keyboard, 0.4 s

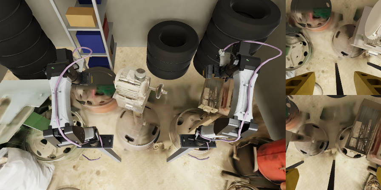R 391 637 480, 0 88 47, 100 0 -1, 94. L -308 666 459, 2 89 45, 100 -2 -1, 47. Camera 2120, 1 87 48, 100 -1 0

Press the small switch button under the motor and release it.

L> d25 f46 s9 i3 e2 x47
